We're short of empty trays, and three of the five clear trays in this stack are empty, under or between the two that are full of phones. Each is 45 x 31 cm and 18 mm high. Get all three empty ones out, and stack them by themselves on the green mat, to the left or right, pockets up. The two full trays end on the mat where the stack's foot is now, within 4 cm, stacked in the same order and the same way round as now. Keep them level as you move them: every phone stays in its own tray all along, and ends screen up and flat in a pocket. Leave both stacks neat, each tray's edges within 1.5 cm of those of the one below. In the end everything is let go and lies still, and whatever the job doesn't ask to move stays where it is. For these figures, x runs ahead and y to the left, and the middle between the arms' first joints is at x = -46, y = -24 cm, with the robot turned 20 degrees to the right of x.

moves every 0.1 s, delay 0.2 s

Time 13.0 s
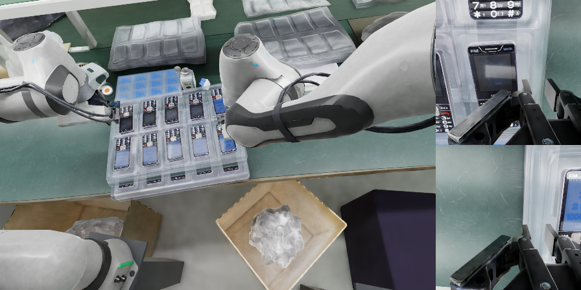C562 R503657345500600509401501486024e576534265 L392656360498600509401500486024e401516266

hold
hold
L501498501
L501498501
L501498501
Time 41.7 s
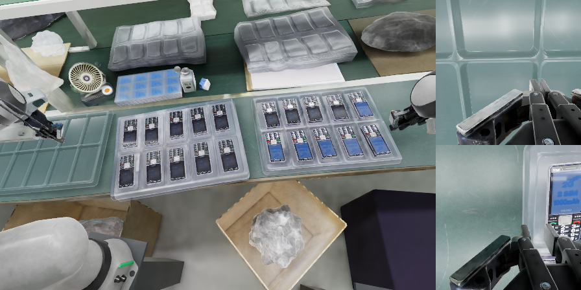C562 R630664346500600509400500495024e609525253 L332674353501600498400501495005e384527289

L495506504
L495503504
L495501504
L495500504
L496501503
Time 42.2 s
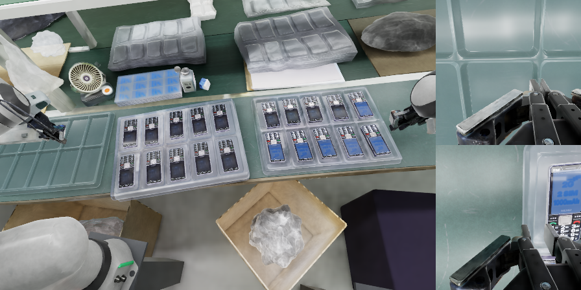C562 R630664346500600509400500495024e609525253 L332676353501600499400501495005e384529290

L497501502
hold
hold
hold
hold
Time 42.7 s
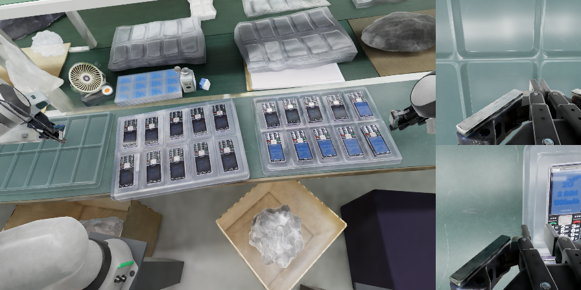C562 R630664346500600509400500495024e609525253 L331676354500600500400500495005e384529291

L500499500500501500520
L500499500500501500520
L500499500500500500520
L500500499500500500507
hold
hold
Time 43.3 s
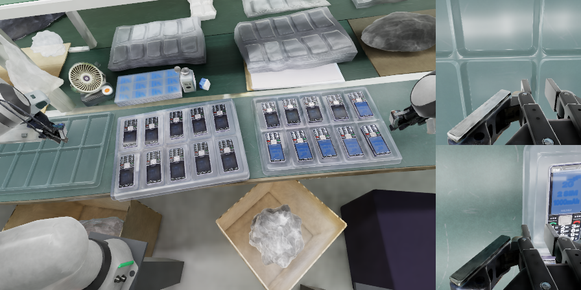C562 R630664346500600509400500495024e609525253 L330676354500600500400500495025e384529291

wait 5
R499492500 L501496499
R497483500 L501493499
R486476499 L501485499
R475469497 L501477499
R462473494501499500500 L502468498
R454479491 L504462498
R450487487 L507458496
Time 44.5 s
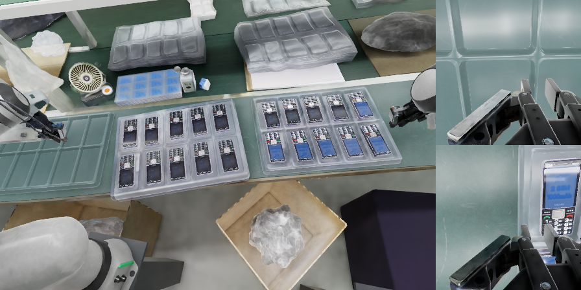C562 R626659347500600508400500494024e607524251 L330674355500600501400500495025e384528289

R450493484 L511458495
R452496483 L517462494
R454496484501500499500 L522465493499498500500
R455495485 L527471491
R456494486 L530475489499497501500
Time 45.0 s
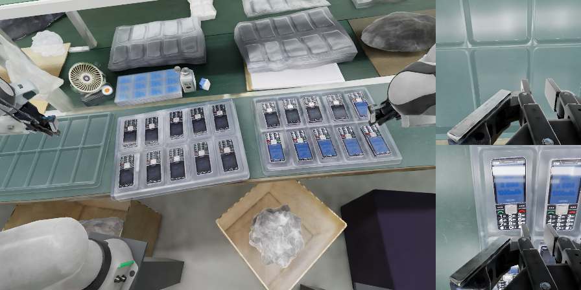C562 R609657346499600508400499493024e602521248 L331664356500600502400500497025e386524283

R457494487502499498500 L532480487499497501500
R458494488502499498500 L534483487499497501500
R459494488502499498500 L535486488
R460495488502499498500 L534488489500497501500
R460495488503499498500 L534490490501497501500
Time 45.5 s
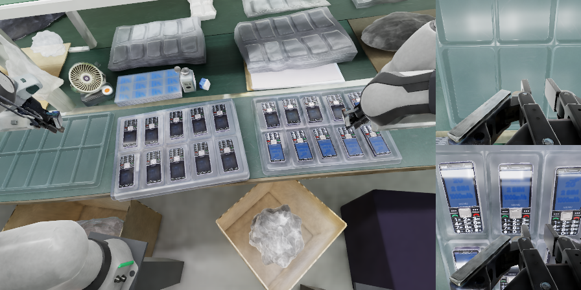C562 R588657344498600507400498492024e597521247 L341658355501600502400501495025e390520276

R459495488503499498500 L534490490501497502500
R459495489503499498500 L534491491502497502500
R459495489503499498500 L535490492502497502500
R459495490503499498500 L535490492502498502500
R459495491503499498500 L535490492502498502500
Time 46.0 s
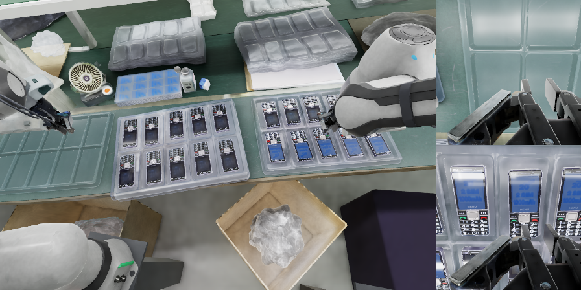C562 R573657342498600506400498491024e593521247 L350658353501600502400501493025e393518272

R459495492503499498500 L534490492502498502500
R459495494503499499500 L534491493502497502500
R458496496 L534491493502497501500
R458497497 L534491493502497501500
R457498498502499499500 L534491493502498502500
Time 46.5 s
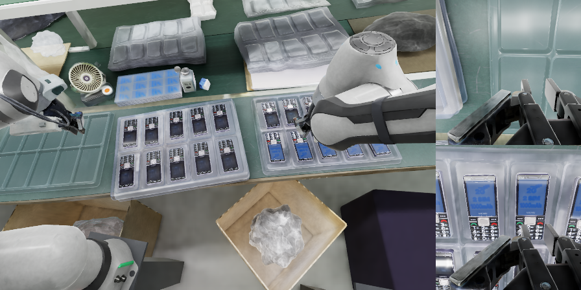C562 R554656338498600507401499490024e589521246 L362658352501600504400501491025e395517268

R456500498 L534490492502498502500
R455501498 L534490492502498502500
R455502499500499499500 L534490492502497501500
R455502499 L533490492503497502500
R455501499500498499500 L533491493503497502500
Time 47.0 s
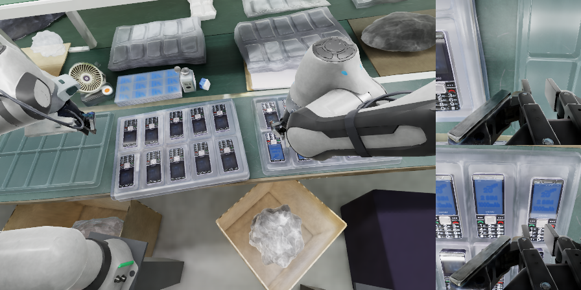C562 R539655336498600509401499489024e585521247 L372658351500600505400501490025e397516265

R455501499 L533491492503498502500
R455501499 L534491492502498501500
R455501499 L533491492502498501500
R457501500 L531492493502498502500
R468501501 L524492494502498502500
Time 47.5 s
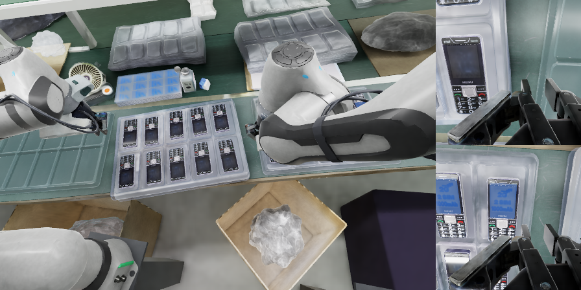C562 R520655334499600508401500487024e580524252 L384658350500600506401501488025e399515262

R473503502501499499500 L520496494502498502500
R477505502 L515498494502498501500
R479506502 L513500494502498501500
R481505501 L512500495502498501500
R486504501 L511499496
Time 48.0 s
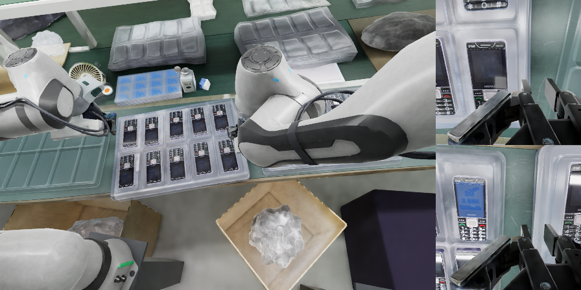C562 R508656334499600508401500487024e576527255 L390659349500600507401501488025e400515261

R491505502 L510499497
R495506502 L509500498
R497508502 L508501498
R498509503 L507502498
R497510503 L507502499
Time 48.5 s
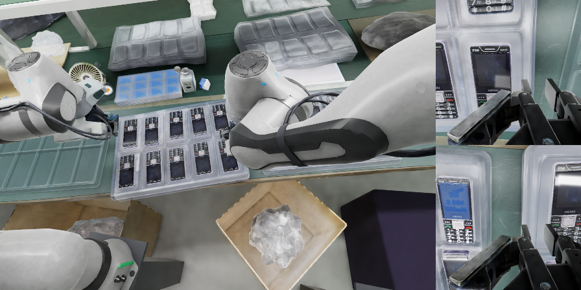C562 R505658333499600508401500486024e575529257 L391660349500600508401501487025e401515261

R496509503 L507503499
R496506503 L507502500
R496503504 L507502500
R497501504 L507502500
R498500504 L507502500
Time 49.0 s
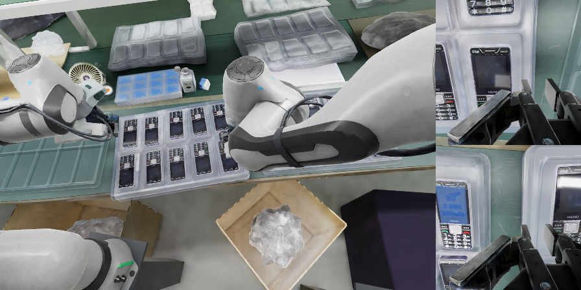C562 R504661333500600507401501486024e574530259 L391660348500600508401501487025e401515261

R498500504 L507502500
R498500504 L506502500
R498500503 L503501500
R498500502
hold
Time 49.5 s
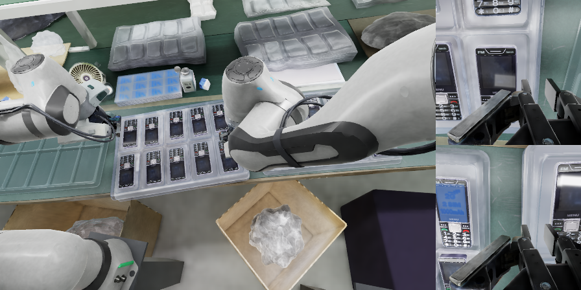C562 R504661334500600508401501486024e574531259 L393661348500600509401501486025e401515261

hold
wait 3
R500504501 L499503502
R499507502 L499507503
R499507502 L499507503
R499509502 L499509503
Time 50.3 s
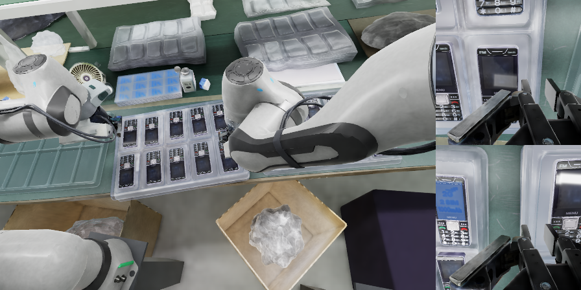C562 R503662334499600509401501486024e573531259 L393661349499600509401500486025e401515262

R499509502 L500510503
R499508502 L500509503
R499508502 L500509502
R499508501 L500509502
R500508501 L501509502
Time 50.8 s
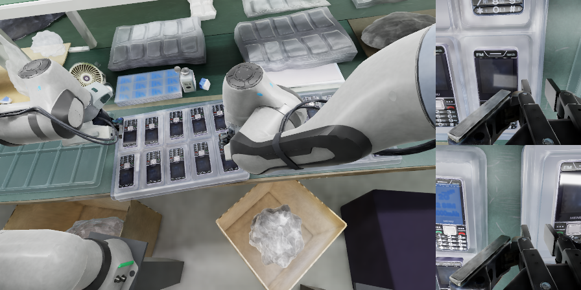C562 R503665334499600509401501486024e573532261 L393664349499600509401500486025e401516265

R499506501 L501506502
R499503501 L501504502
L501501502
R500499502 L501500502
R500499502 L501500502
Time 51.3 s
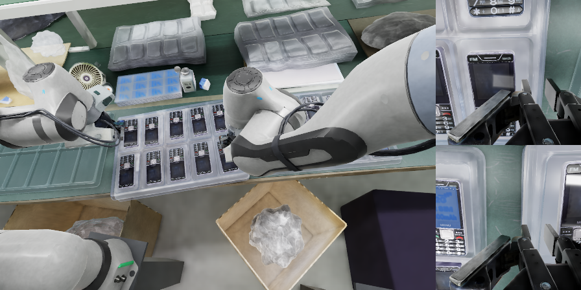C562 R503667334499600509401501486024e572533262 L393667348498600509401500486025e401516267

R500499502 L501500502
L501500502
L501500502
L501500502
L501500502
hold
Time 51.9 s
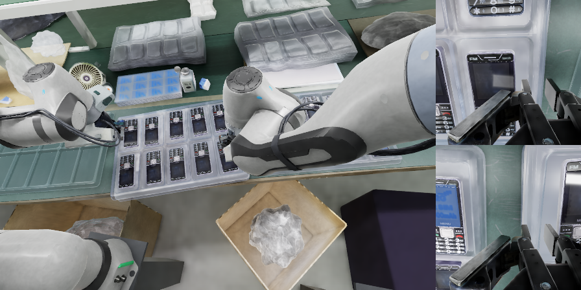C562 R503667334499600509401500486024e572533262 L393666349499600509401500485025e401516268

hold
hold
hold
hold
hold
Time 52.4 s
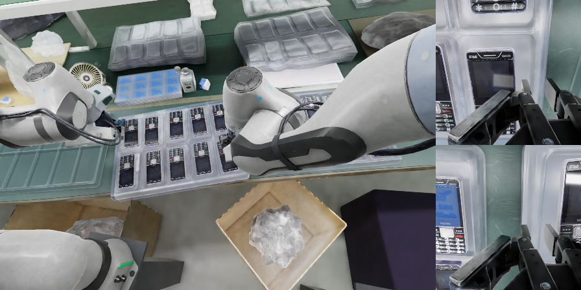C562 R503667334499600509401501486024e572533262 L393667349499600509401500486025e401516268

hold
R500500500499499500476 L500499499500500500476
R500500500499499500476 L500499499500500500476
R500500500499499500476 L500499499500500500477
R499500499499499500490 L500499499500500500491
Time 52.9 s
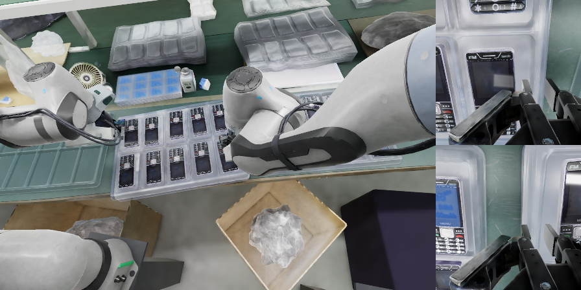C562 R503667334499600509401501486017e572533262 L393667349499600509401500486017e401516268

R499500499499499500490 L500499499500500500491
R499500499500499500490 L500499499500500500491
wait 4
R500495499 L500494499
R500490499 L500490499
R500481499 L499481499
R500472499 L499472499
R500467499 L499468499
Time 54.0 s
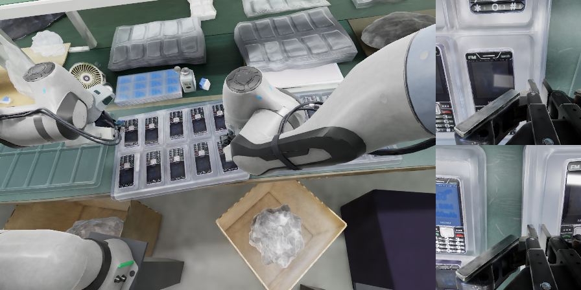C562 R504667334500600509401501485010e572533261 L393666349499600508401500486010e401516267

R500465499 L499465500
R501471498 L499471500
R500478497 L499478499
R500485496 L498484499
R500489496 L498488498
